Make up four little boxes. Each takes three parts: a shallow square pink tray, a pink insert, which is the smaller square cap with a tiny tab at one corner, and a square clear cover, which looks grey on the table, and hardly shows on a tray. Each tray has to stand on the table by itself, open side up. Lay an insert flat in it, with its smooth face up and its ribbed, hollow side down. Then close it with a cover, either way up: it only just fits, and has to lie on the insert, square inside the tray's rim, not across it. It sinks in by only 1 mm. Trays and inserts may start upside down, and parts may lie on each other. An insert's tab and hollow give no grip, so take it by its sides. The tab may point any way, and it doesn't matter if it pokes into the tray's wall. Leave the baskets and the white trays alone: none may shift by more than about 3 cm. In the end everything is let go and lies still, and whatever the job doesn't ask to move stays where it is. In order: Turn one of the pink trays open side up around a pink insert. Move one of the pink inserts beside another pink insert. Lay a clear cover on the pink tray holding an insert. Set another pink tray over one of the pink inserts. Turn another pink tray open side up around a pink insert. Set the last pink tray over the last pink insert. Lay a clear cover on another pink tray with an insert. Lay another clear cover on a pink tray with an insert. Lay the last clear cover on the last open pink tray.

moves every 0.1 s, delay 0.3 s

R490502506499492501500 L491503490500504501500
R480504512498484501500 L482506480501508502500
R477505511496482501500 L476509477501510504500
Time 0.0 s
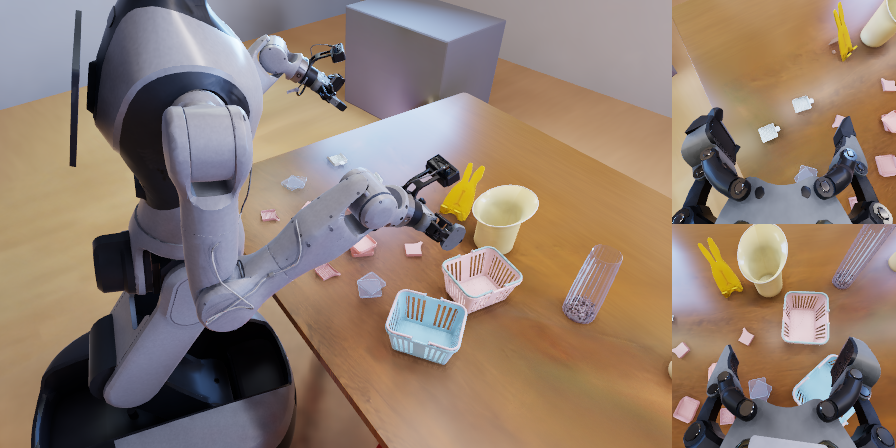C541 R556670450572557539546502411121e444665396 L507666585581558507508501400121e400660535

R477506510496482501500 L476509477501510504500e462491511
R477505511496482501500 L476508478501510503500e458488514
R477506511496482501500 L475510476501511504500
R476505512496482501500 L476510475501511504500
R476506512496482502500 L476508476501510504500e466485508
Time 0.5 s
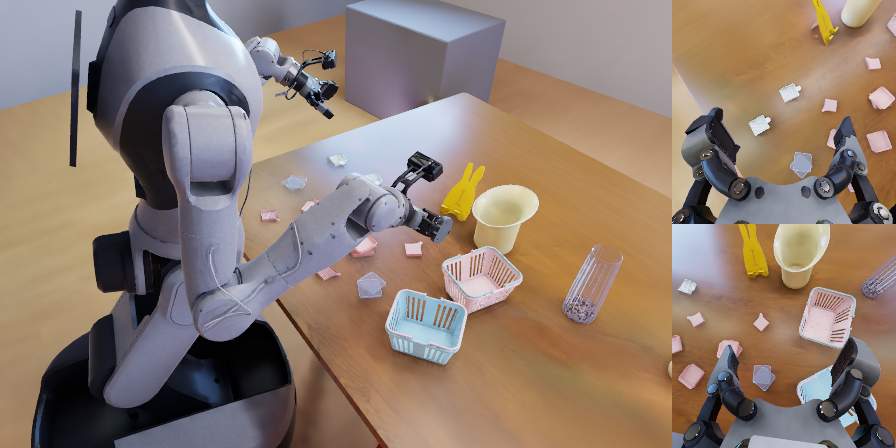C541 R546672457558560555569501428121e444663390 L498669575579561495493501400121e390658536

R476506513496481502500 L476508477501510504500e464481511
R477506512497481501500 L475510476501511504500
R477506512497482501500e518490479 L476510475501511503500
R477507512496482501500e522488478 L476508476500510503500e472481505
R479506511496482501500 L478507478500509503500e472479510
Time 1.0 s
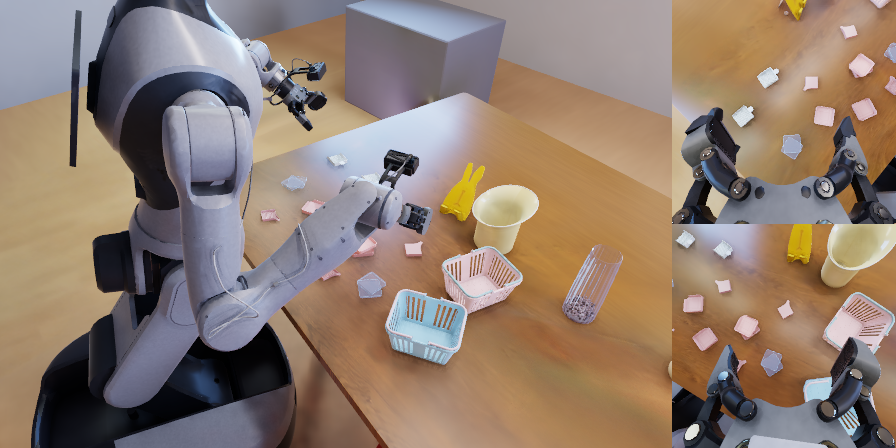C541 R534674464536565567589499454121e449661383 L486673563573566482474502403121e374652541

R483505509497485501500 L480507481501508504500
R487504507497489500500 L484506483501507503500
R492502504498494500500e514491488 L491503490500504501500
R493501504499494500500e515489486 L493503492500503501500e487483514
R493503502498493500500 L493502492500503501500e485480518
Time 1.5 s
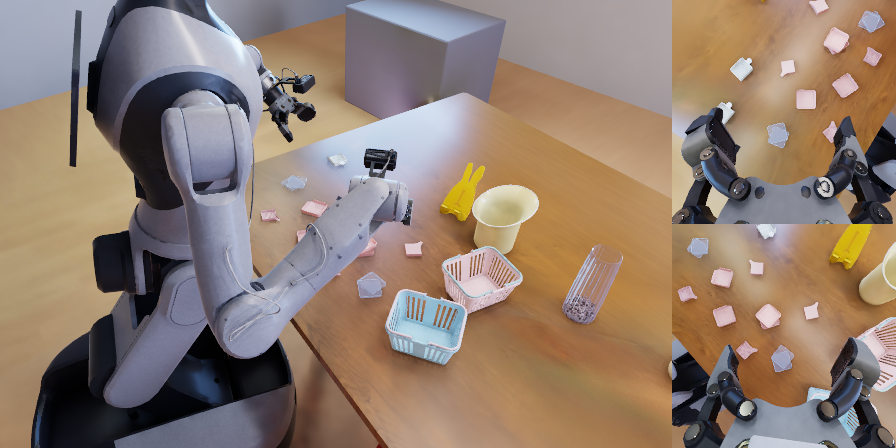C541 R523676469514569571598499481121e457657376 L475676552566569471459501409121e362644543

R493503503498494501500 L491504492501504502500
R495502503499495501500 L493503493500503501500
R495502503499496500500e511492492 L494502493500503501500e492487510
R495502503499496500500e511490491 L494502494e491483514
R494502502499495500500 L493503494501503501500
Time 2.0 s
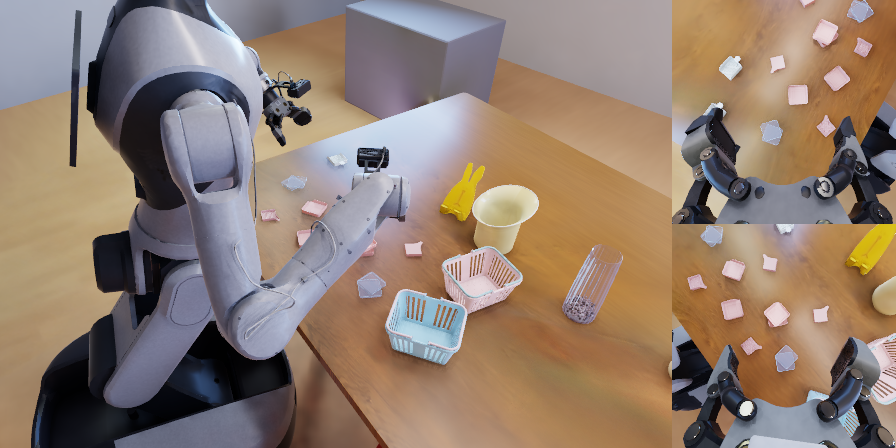C541 R519677472506570571600500492121e462654373 L471677549564570468454501411121e357638547

R496501502499496500500 L494503494500503501500
R498501501 L498501496
L499501498e498493507
Le498494506
hold
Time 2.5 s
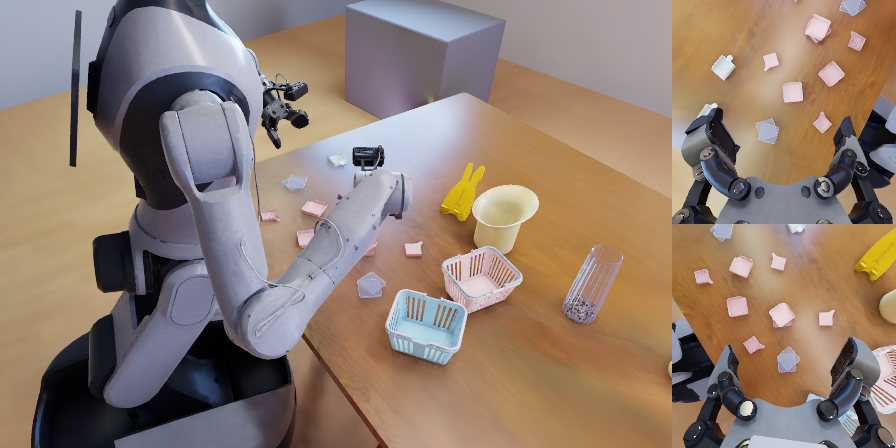C541 R517677473501571571600500498121e466651371 L469678546562571466451501413121e355634550

hold
hold
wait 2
R493513499494495498460
R486526498487491496460
R483531499485489496460
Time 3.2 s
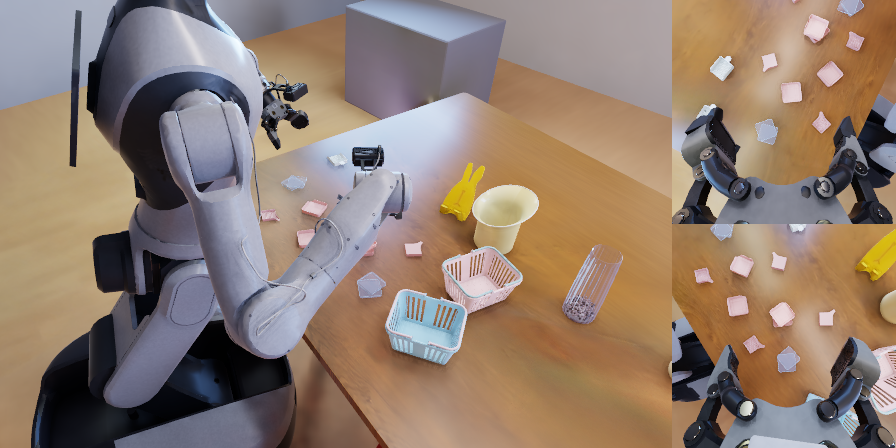C541 R517677473501571570600500499121e467651371 L469678546561571465450500413121e354632551

R483529500485488495468e523490501
R483529500485488495480e526489501
R484530497484488495491
R484530498484488495500
R483529501485488495500e518499516
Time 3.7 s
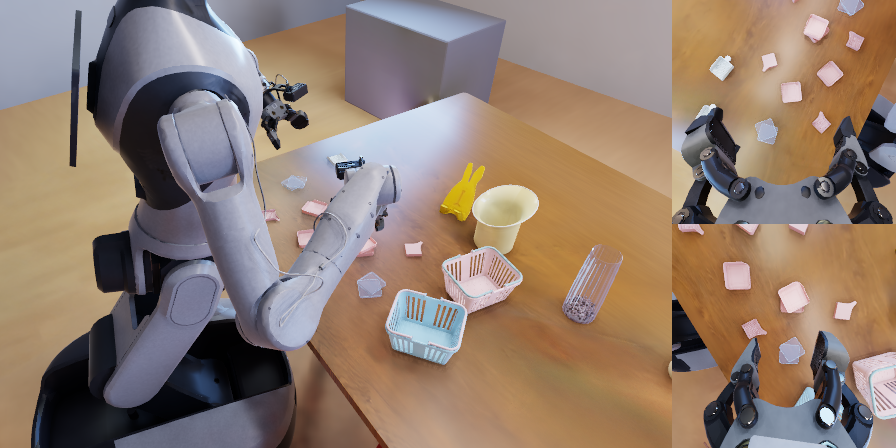C541 R509691472496585552599495516064e472650373 L468678546561571465450500413121e354632551

R482529502486488496500e520498517
R484530499485488495500
R483530499485488495500
R481527502487489496500e516500523
R486518503491493498500e519494515
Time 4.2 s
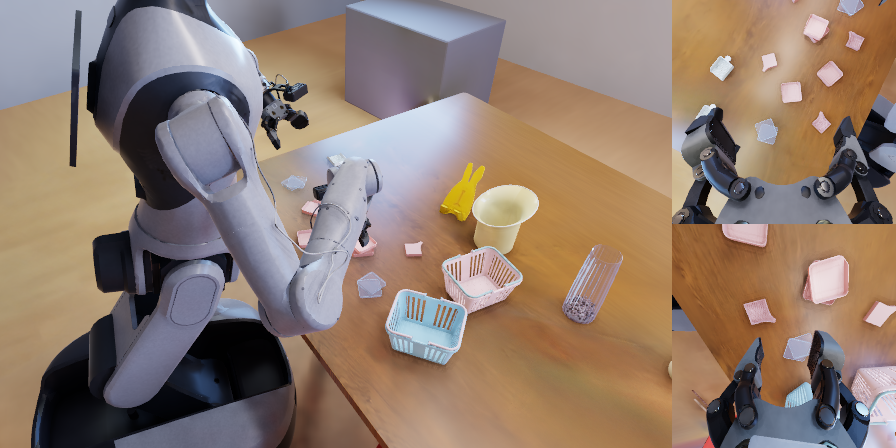C541 R502706469496597525593494537059e481649379 L468678546561571465450500413121e354632551

R491514501494495498500
R491513500496497498500
R487513500497497499500e509496506
R488510500497498500500e513492505
R494507499497498499500
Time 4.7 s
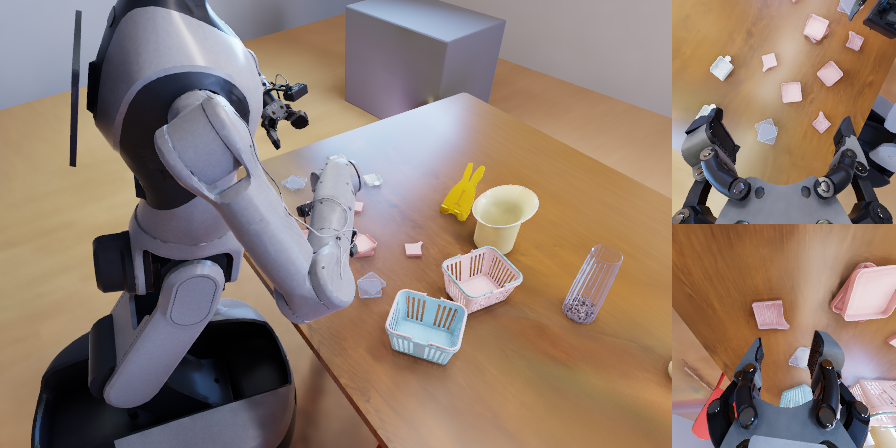C541 R496717469499600507586497551059e486650387 L468678546561571465450500413121e354632551

R497506500
R494506501499499499500e511493505
R494506501e514490506
R497505500498498499500
R498504499
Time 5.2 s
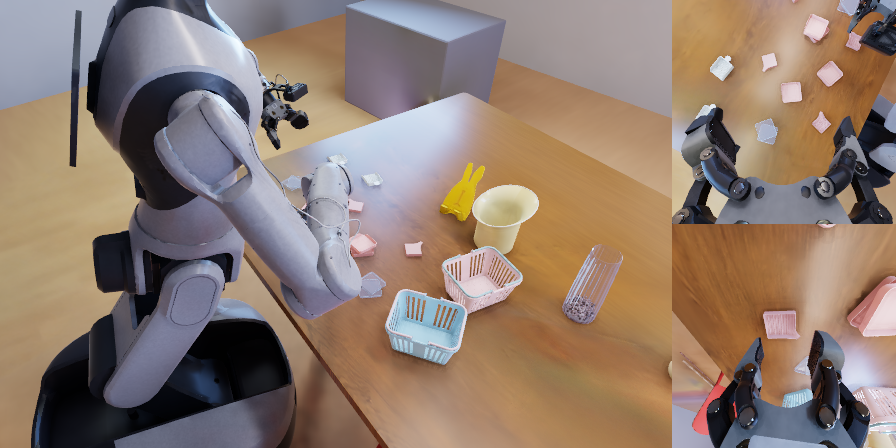C541 R491722468500600502585499553059e489648389 L468678546561571465450500413121e354632551

R497502501
R498501501e507495503
R499500502e507495503
hold
hold
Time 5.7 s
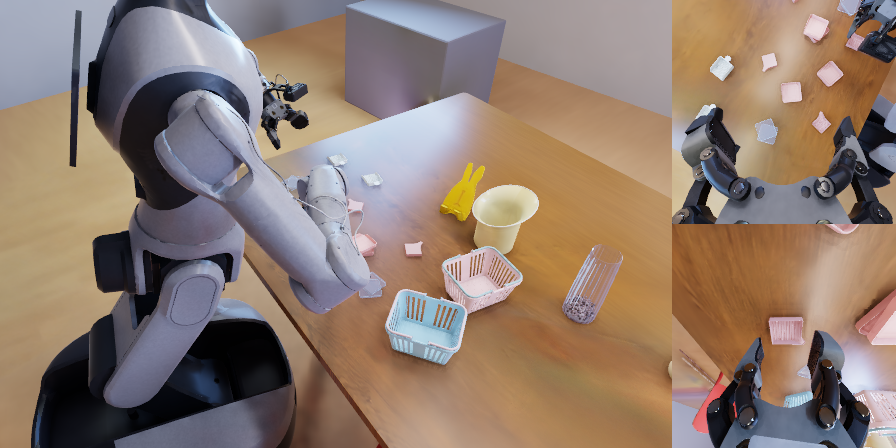C541 R489724468500600500584500554059e493646391 L468678546561571465450500413121e354632551

hold
hold
R499503500
R500506500
R500508500
R499508500e510492505
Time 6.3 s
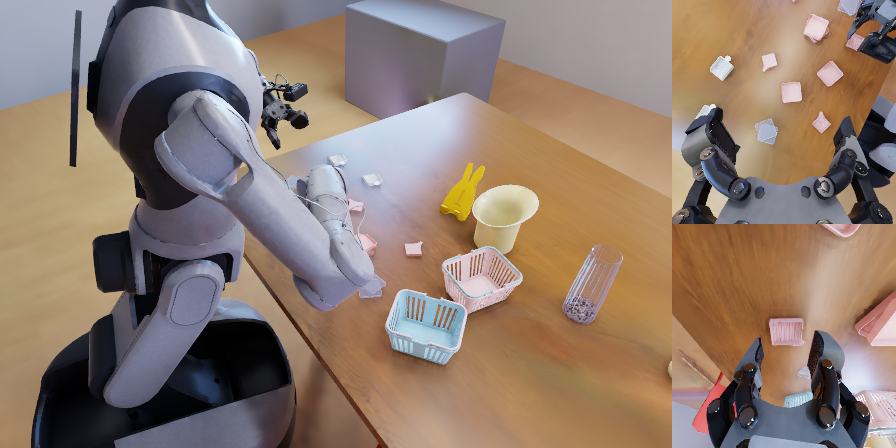C541 R489724468501600500584499555059e494645392 L468678546561571465450500413121e354632551

R498506500e513489506
R503501499
R502499500
hold
hold
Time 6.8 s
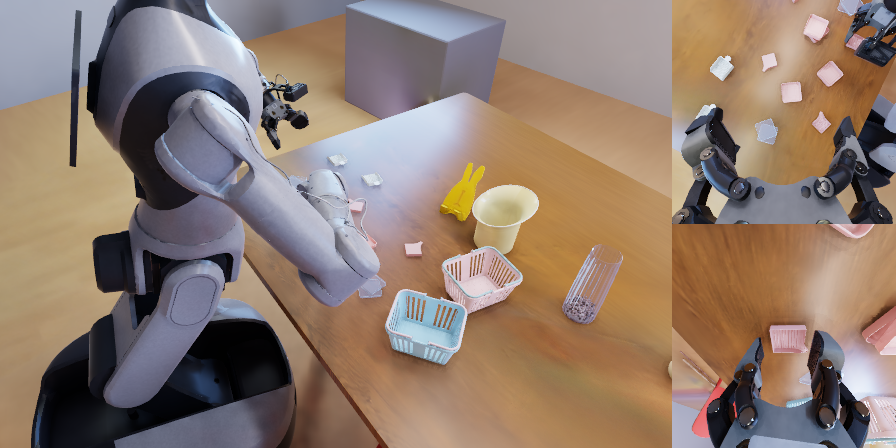C541 R489727468500600500584500554059e496643393 L468678546561571465450500413121e354632551

R500500501500500500472 L500500500500500500460
R500500501500500500472 L500500500500500500460
R500500501500500500482 L500500500500500500460
R500500500500500500493 L500500500500500500468
R500500500500500500493 L500500500500500500480
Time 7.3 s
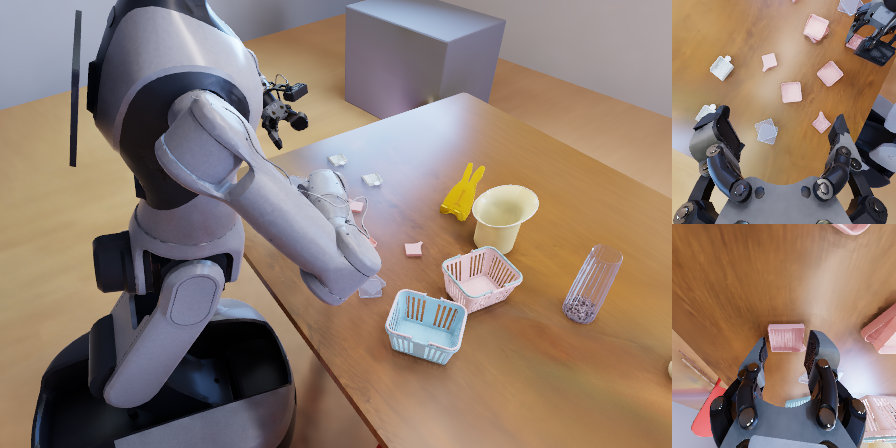C541 R489727468501600500584499554044e497643393 L468678546561571465450500413100e354632551

R500500500500500500493 L500500500500500500491
hold
hold
hold
hold
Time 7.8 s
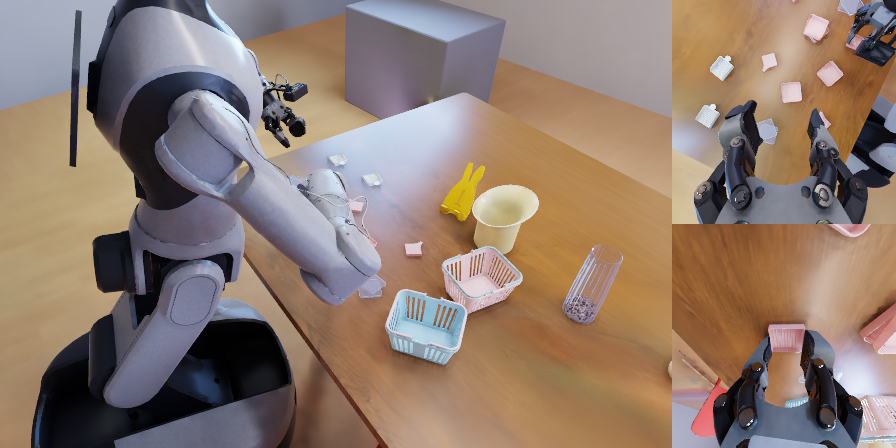C541 R489727468501600500584499554038e497642393 L468678546561571465450500413059e354632551

R500490500 L505497496500504496500
R500479500 L509495492500508491500
R503470505504503504490 L510495490499509489500
R505467510508506508490e515478489 L510495490498508489500e501495510
R509469512510508510490e515476486 L511495490499508489500e501491517
R511472512511508510490 L507498489500510491500
R509475512511509512490 L508497488499510491500
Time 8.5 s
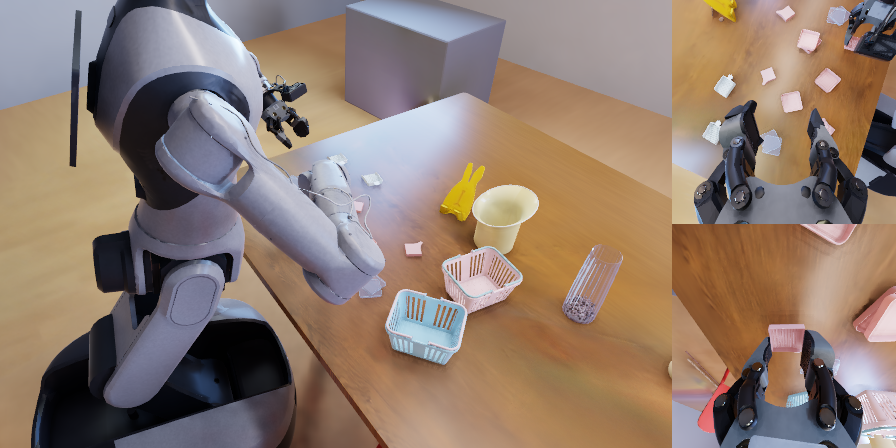C541 R488719469495600503585503552038e499640391 L472676543566562458442506419059e356635550

R508476512511509512490 L511495490499509489500
R509478513511509512490 L511494490499509489500e508497516
R509479512511509512490 L510495490499509490500e508491524
R509479512511509513504 L508497490500510490500
R508480511511509513490 L510497490499509490500
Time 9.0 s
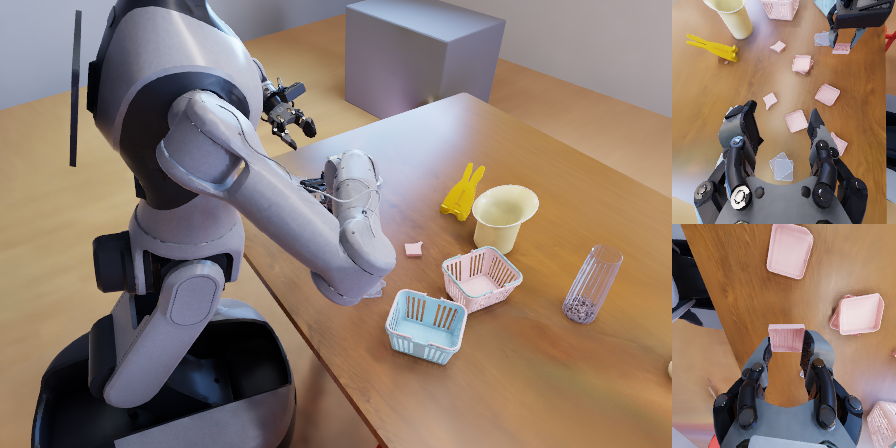C541 R490706477476594525591513540038e502633384 L477674537569549446432518429059e359635554

R508481511511509513493 L511495490499509490500e514492525
R507480511511509513493 L510495490499510489500e516486532
R507480511511509513493 L507498489500511490500
R507480512511509513490 L509497490499510491500
R507481511511509513490 L511495490499509490500e521495521
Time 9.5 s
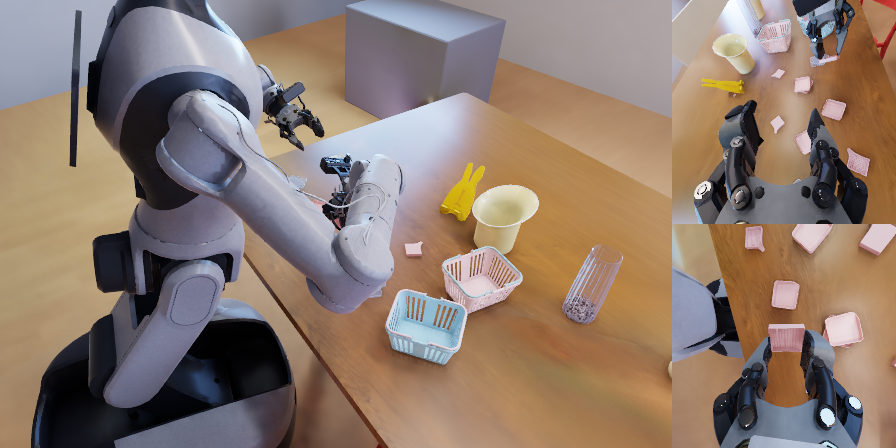C541 R492694484460578548591527531038e500631378 L482671532567534434426531440059e364633564

R506480511511509513490 L511495491500509489500e522494521
R506481511510509513490 L508497489500510490500
R506480512511509513504 L510495490499509490500
R506480512511509514500 L511495490499509489500
R506481511511509514490 L512495490499509489500
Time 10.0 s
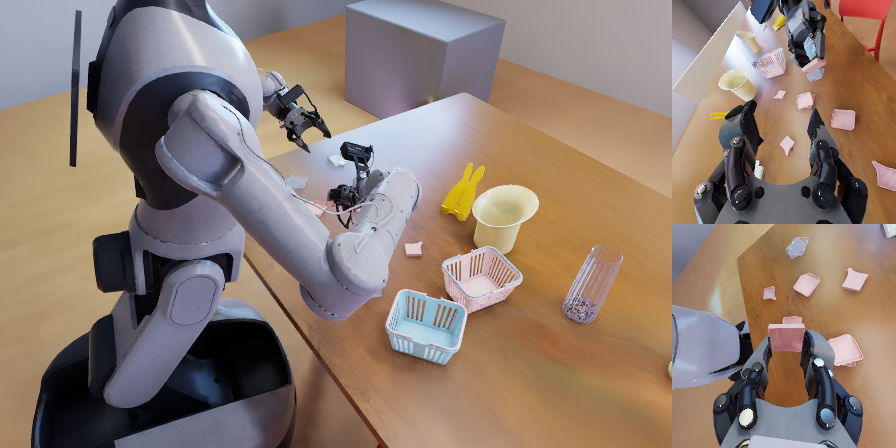C541 R495683491454556569587543524038e497631375 L486669527560521422423544453059e374631574

R505481512511508513490 L512494489499509489500
R504480512511508513490 L512493488499509489500
R503480514511508513504 L512494488499509489500
R503484513510507512500e489515503 L511495489499508490500
R501489509507505508490e491513503 L509496492500505494500
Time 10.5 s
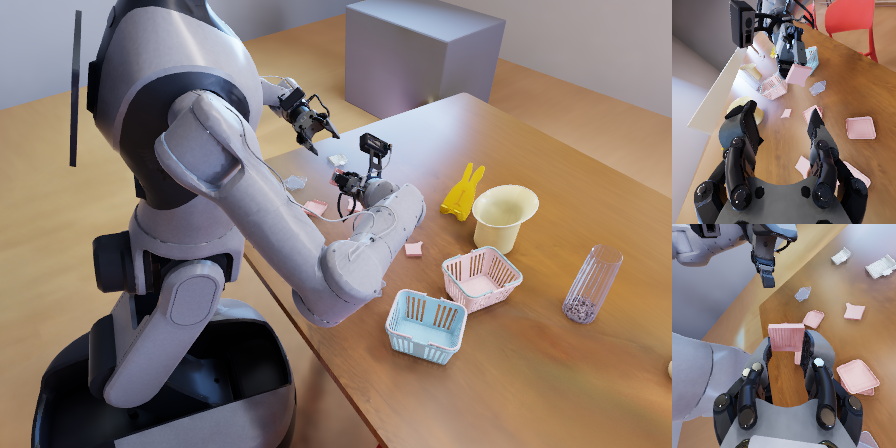C541 R498671498456529585578559521038e495634374 L491667521549509413426558465059e385636575

R499493509505504506490 L507498492500504496500
R498495510504503505490 L506498491499503496500
R497496510504502505504 L505498491499502497500
R498497508503502504500 L504498492500502497500
R498498507503502503490 L504498493500502497500
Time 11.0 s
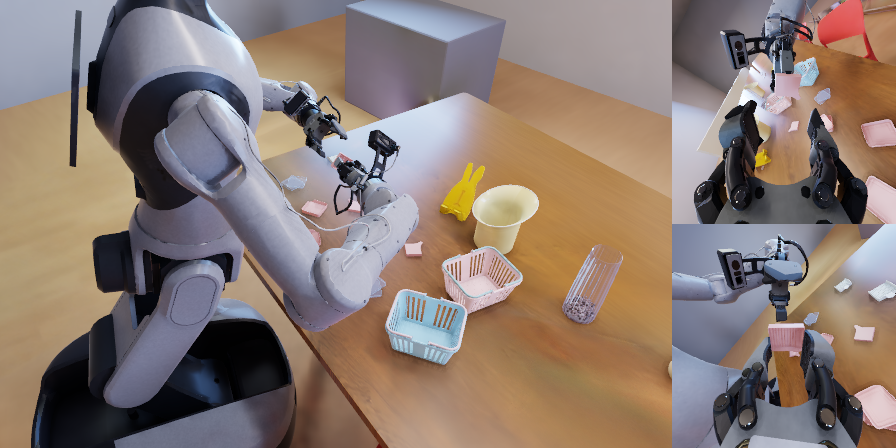C541 R499665504462510592571567522038e491639376 L495665516539503408431567472059e394640574

R498497507503502503490 L504499493499502498500
R498498507502502503490 L504499494499502498500
R499498507502502503504 L504499494500502498500
R499498504 L503498496
R500500501501500501490 L501498498
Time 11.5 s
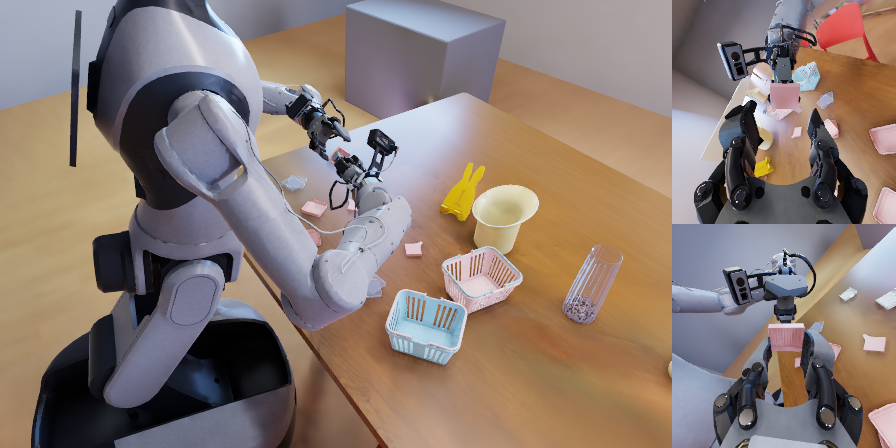C541 R498663508465503594567570523038e490642378 L496665513536500407433569474059e398642573

hold
hold
R500499500500500500504
hold
R499500500500500500490
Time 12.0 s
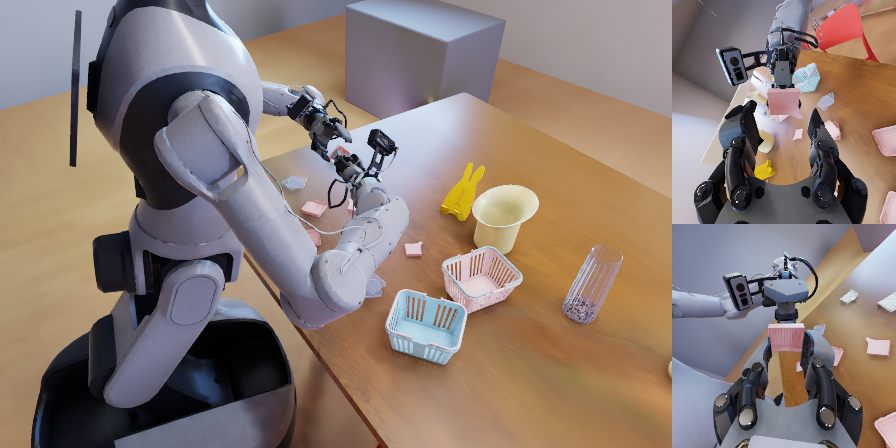C541 R498663509466501594566572523038e490643379 L497665512535500406433570475059e399642572

L502500497
R499500500500500500504 L504500494
L504500492
R500500500500500500490 L502500494
L502500495
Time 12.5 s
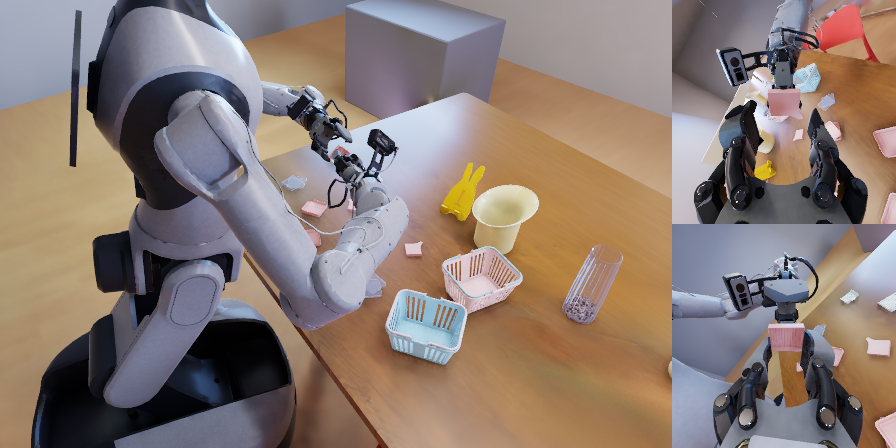C541 R498662509466501594566572523038e490643379 L497664511535500406434571475059e399643572

R500500500500500500504 L502501494
L502501493
R500500500500500500490 L501500495
L501500498
R500500500500500500504
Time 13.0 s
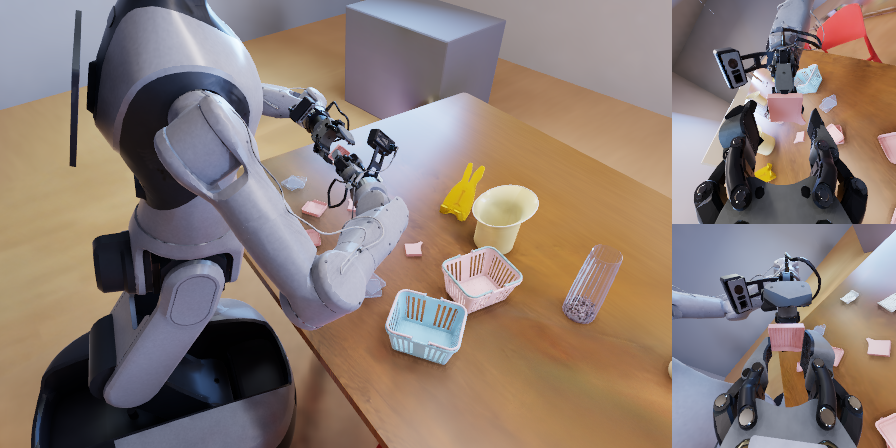C541 R498662509466501594566572523038e490643379 L499664508535500406434571475059e400644571

hold
R500500500500500500490
L500501500500500501471
R500500500500500500504 L500501500500500501471
L500500500500500500481
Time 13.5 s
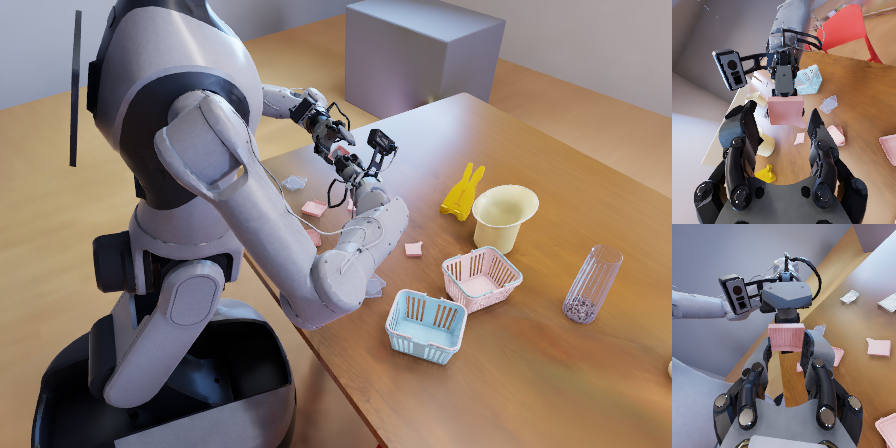C541 R498662509466501594566572523038e490643379 L499664507535500406434571475059e401644571

R500500500500500500490 L500500500499500500493
L500500500499500500493
R500500500500500500504 L500500500500500500493
hold
R500500500500500500490
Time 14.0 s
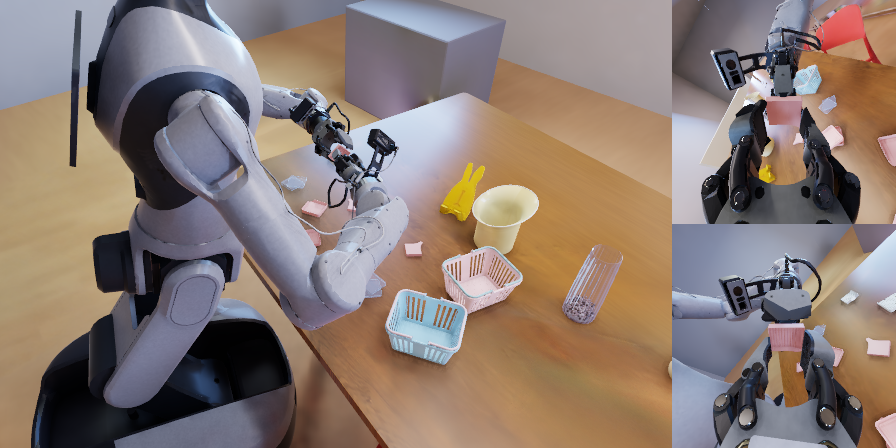C541 R498662509466501594566572523038e490643379 L499665507535500406433570475038e401644570

hold
R500500500500500500504
R500500500500500500520
R500500500500500500519
R500500500500500500514
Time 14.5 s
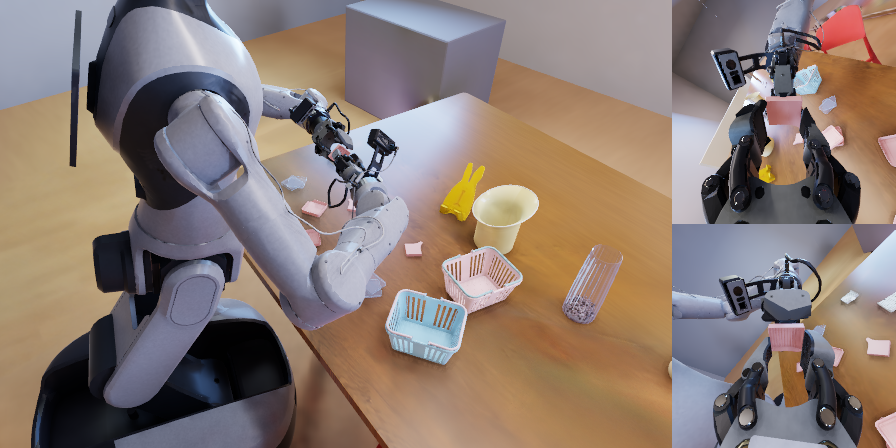C541 R498662509466501594566572523038e490643379 L499665507535500406433570475038e401644570

hold
hold
hold
hold
R503500490 L496501510
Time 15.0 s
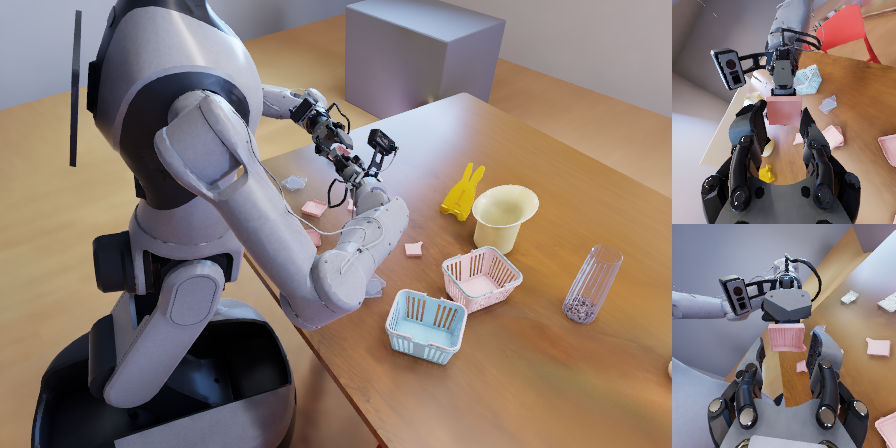C541 R498662509466501594566572523056e490642378 L499665507535500406433570475038e400644571

R507501480499500499500 L492503520501500501490
R508507471493499496500 L492513518508497506490
R507511467488498493500 L492521509513494510490
R506512468485498491500 L491522500514494511490
R505513470484498491500 L491522497514495511490
R502513472484498490500 L492521495514495511490
R502514473484497490500 L493521495514495511490
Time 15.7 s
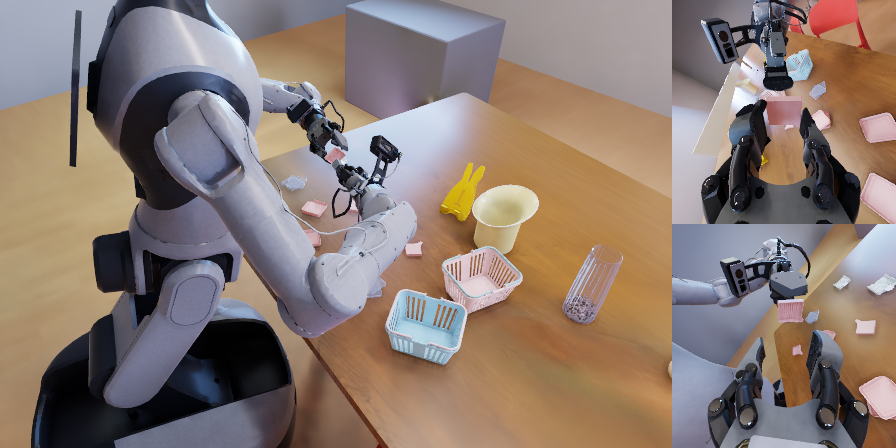C541 R500666498464513592570570517056e490637371 L496671513539515409428566480038e396640574

R501513473484497491500 L493521494514495510490e495494504
R502513473484498491500 L494521494514495510490e498494505
R502512473484497491500 L492522493514496511490
R502513474484497491500e497491492 L493521493513495511490
R502512474485497490500e497492493 L494520492513495511490
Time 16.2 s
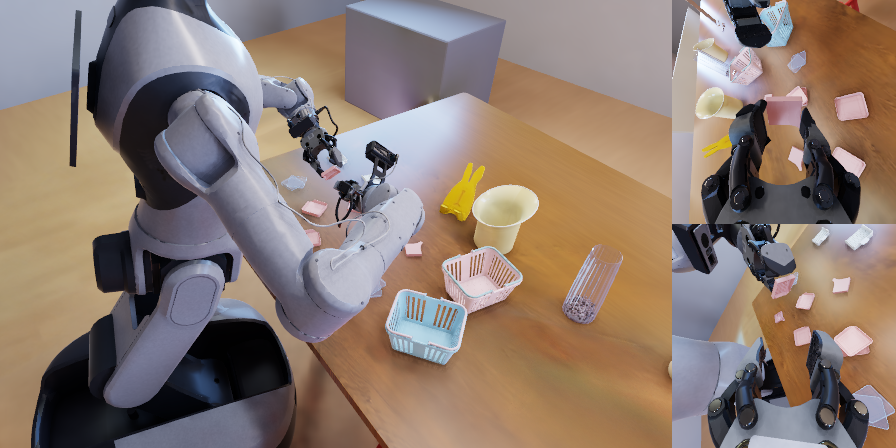C541 R501674484465545582580561501056e490627363 L492683512541546422417555488038e391638574

R501512474485497491500 L495520492513495510490e509504498
R501513474484498491500 L495520492513495510490e515500504
R502512475485498491500 L493521493514496511490
R500512474485497491500 L494521493514496511490
R501512474484497491500 L494520490513496510490
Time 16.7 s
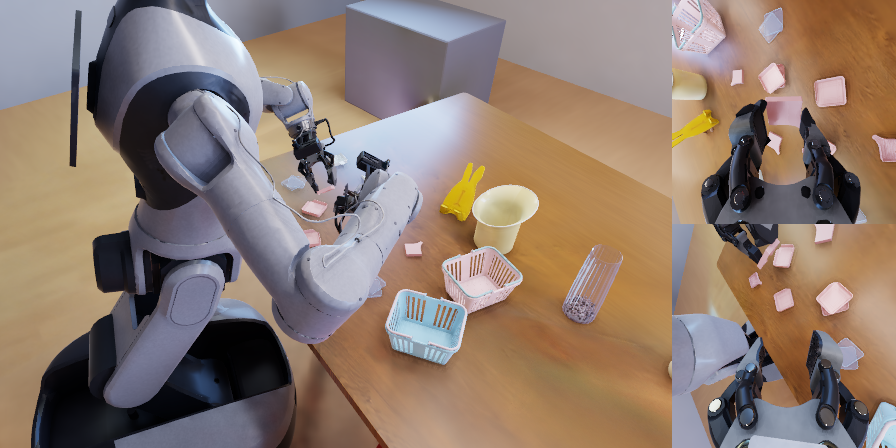C541 R501682470471572563588546489056e489622359 L488695510536572441408539492038e393642572

R501512474484497491500 L494520491513496510490
R501512475485497491500 L494520491513495511490e529507493
R500512475485497492500 L495521491514495511490e534504496
R500512475484497492500 L494523494515496511490
R500512476484497491500 L493523490514496511490
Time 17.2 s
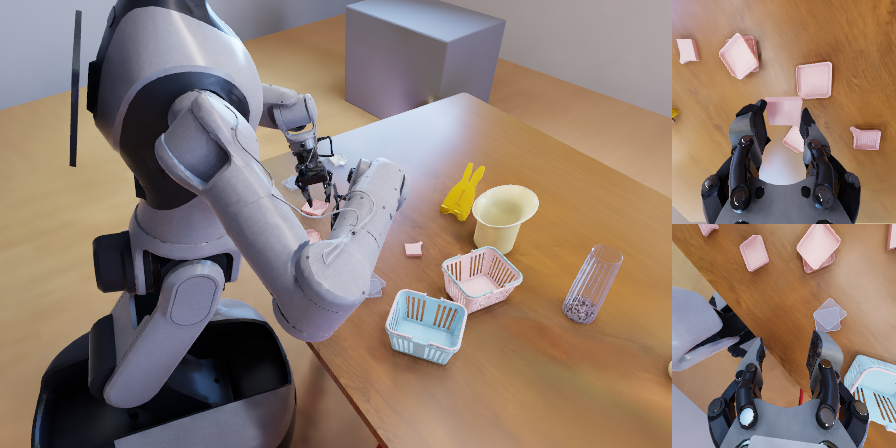C541 R502689456482590539595527483056e490620358 L484706508524591465403522491038e402647567

R499511479486497492500 L493521490512496510490e531505486
R498507487492498496500 L496514491507497506490e527497497
R499505492495498497500 L496510496506499504490
R501504491495499497500 L494509495505499503490
R499504493495499498500e506494503 L493509491504499503490
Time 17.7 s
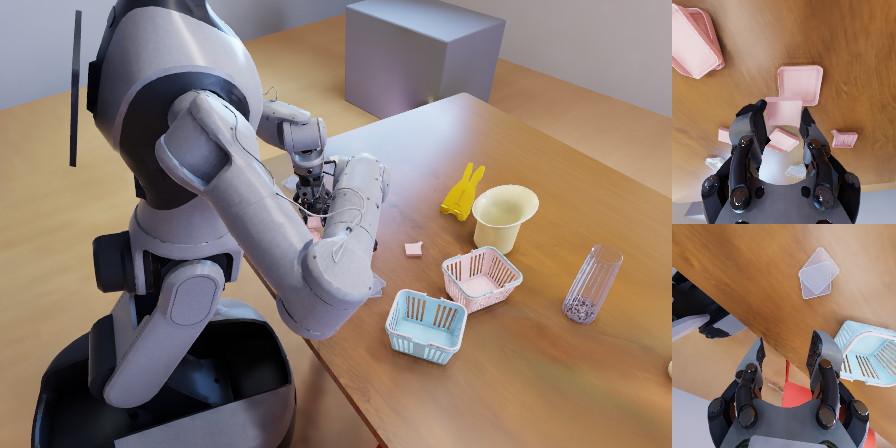C541 R503695443494599513598508483056e491620360 L480716505509599489401507486038e416650561

R500503494496499498500e507492503 L494508493503499503490e517494503
R501502496497499497500 L494507494502499502490e520490508
R501501496497499498500 L498505500503500501490
R500502496497499499500 L497506499503499502490
R501502496498500498500 L496506496503499502490
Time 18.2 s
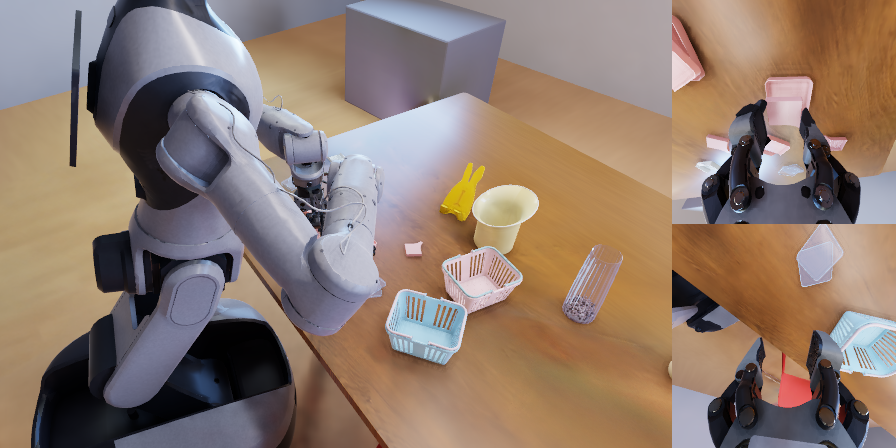C541 R503697439498600504599503484056e493619361 L477720502503600496401503484038e423649560

R500502496498500498500e506492502 L496505495e518491503
R499501497e506492502 L498503497e516490506
R502499499 L502501503
L501501502
hold
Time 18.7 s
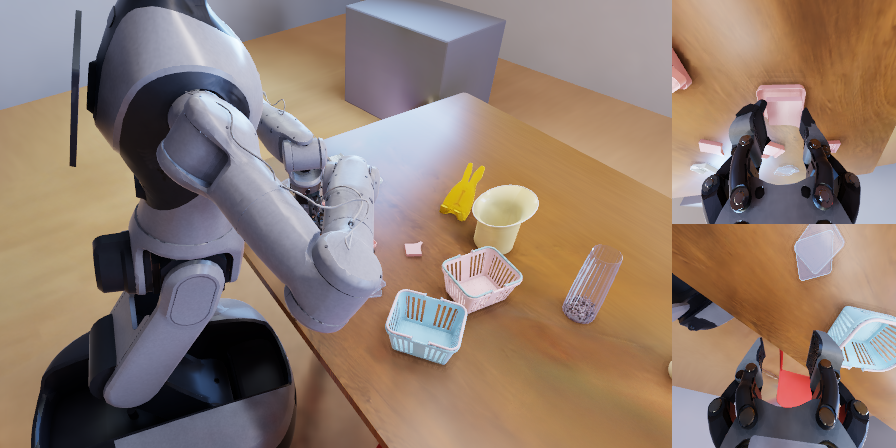C541 R503698437501600500599499485056e494618361 L475722500501600499401501483038e428647561

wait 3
L500503501501499501490
L501506501
L501507500e510493504
L501506499e512490507
L501502502
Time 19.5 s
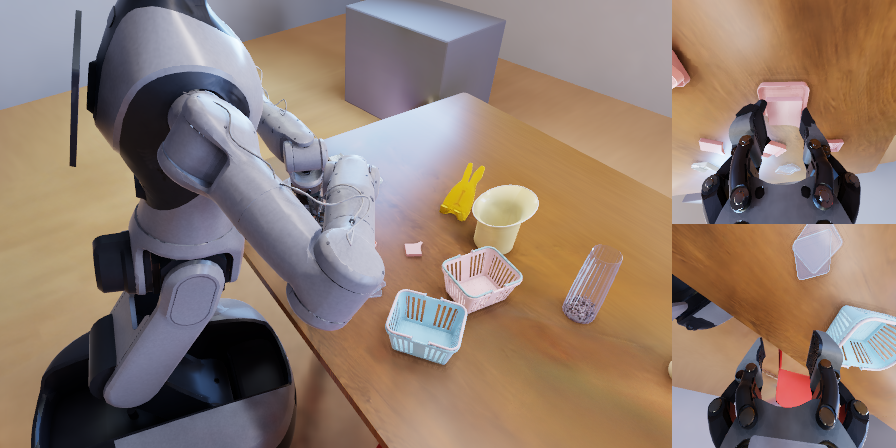C541 R503698437501600500599499485056e495617361 L475723501501600501402501483038e430646561

hold
hold
hold
hold
R500500500500500500521 L500500499499500500531
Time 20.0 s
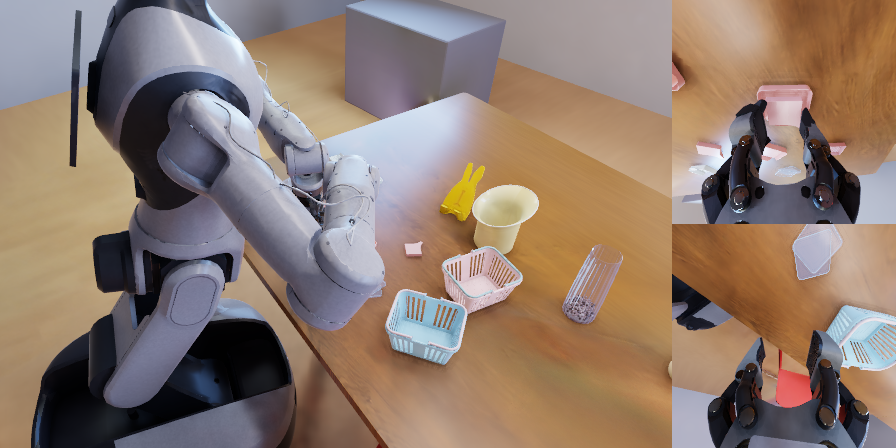C541 R503698437501600500599499485056e495617361 L476725501500600501402501482038e433643562

R500500500500500500521 L500500499499500500531
R500500500500500500514 L500500500500500500523
L500499499500500500506
hold
hold
hold
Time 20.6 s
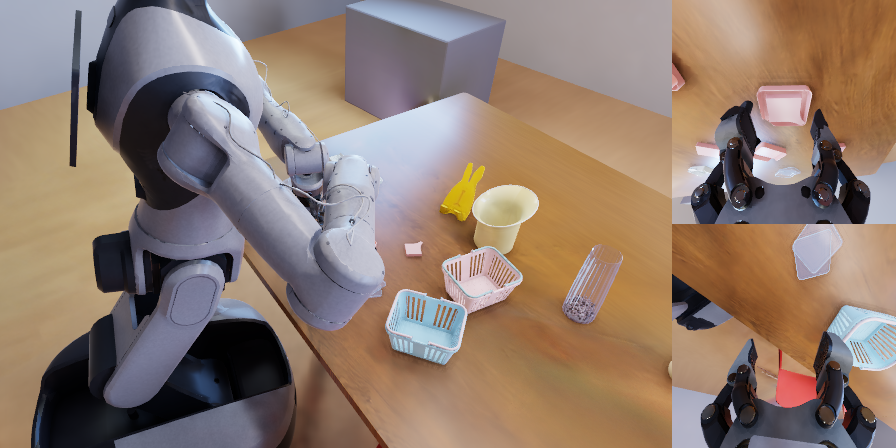C541 R503698437501600500599499485076e495617362 L476725501500600501402500482067e433643563

R502504511500495500500 L500490501500499500500
R504509521500491500500 L500480503500498500500
R504511528500489500500 L499481517500491499500
R504511528500488500500 L497488530500484499500e493480527
R504510529500488500500e521502530 L493496537501481500500e490477530
R505510528499489500500e521498531 L495498538501482500500
